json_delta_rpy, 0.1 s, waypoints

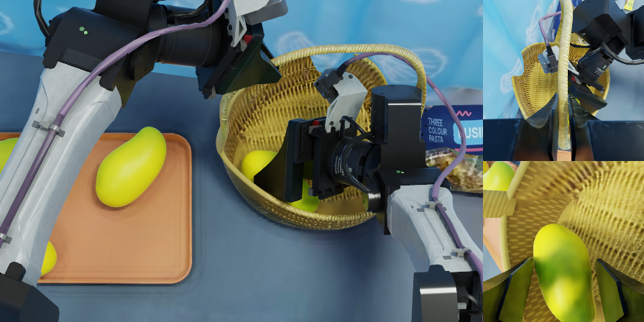R 404 -27 43, 30 79 -54, 48 -61 -62, 71. L 448 0 254, 23 -87 -44, -94 -31 12, 9. Camera 58 -21 1047, 33 5 -94, 14 -99 0

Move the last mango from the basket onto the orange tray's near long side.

{"right": {"position": {"x": -4.1, "y": -0.8, "z": -3.2}, "rotation": {"roll": -0.3, "pitch": 0.1, "yaw": 0.0}, "grip": 0.35}, "left": {"position": {"x": -0.3, "y": 0.3, "z": 0.1}, "rotation": {"roll": 0.4, "pitch": 0.1, "yaw": 0.8}, "grip": 0.00}}
